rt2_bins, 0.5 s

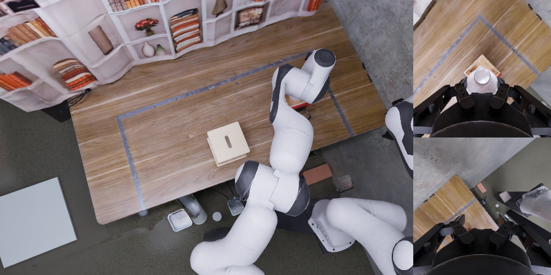R 267 -496 309, 0 1 -100, -79 61 1, 85. L 556 -316 197, 11 -13 -99, -74 -67 1, 68. Camera 188 254 1396, 23 -9 -97, -34 -94 0

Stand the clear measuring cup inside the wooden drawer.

0 128 128 128 128 128 128 0 128 128 88 128 128 128 171
